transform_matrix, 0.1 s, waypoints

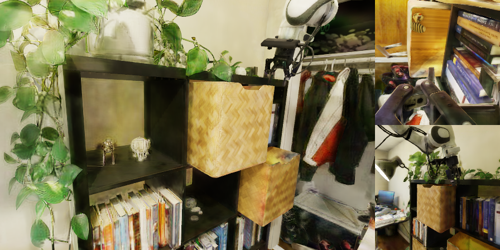R 509 -142 694, 21 -13 -97, 98 6 20, 61. Camera 78 695 646, 77 -61 -18, -61 -79 3
matrix: -0.035 0.977 0.211 0.509 0.990 0.063 -0.126 -0.142 -0.137 0.205 -0.969 0.694; gripper: 0.061

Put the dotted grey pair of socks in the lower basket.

matrix: -0.252 0.944 0.212 0.527 0.942 0.290 -0.170 -0.116 -0.222 0.157 -0.962 0.717
